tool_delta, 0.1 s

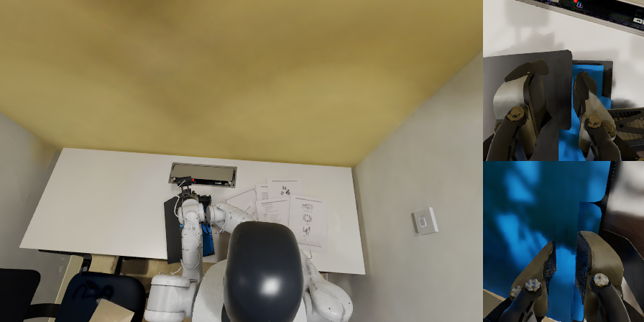R -188 1333 264, -37 93 3, 91 35 22, 16. L -261 1200 383, -23 76 61, 97 12 22, 20. Camera 1362, 0 90 43, 100 0 0

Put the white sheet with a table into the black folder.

R500500500500500500508 L500500500500500500497
